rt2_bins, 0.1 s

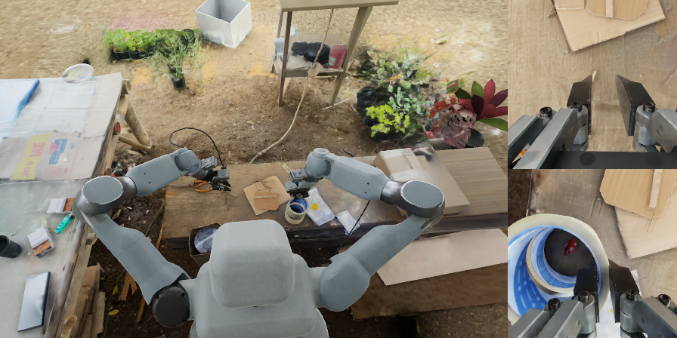R 412 -211 98, -4 21 -98, 98 18 0, 10. L 487 80 111, 0 -50 -87, -100 -1 0, 20. Camera -88 -4 1252, 50 -3 -86, -8 -100 -2

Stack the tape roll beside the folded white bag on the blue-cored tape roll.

0 127 130 124 128 127 128 255 128 128 128 128 128 128 201
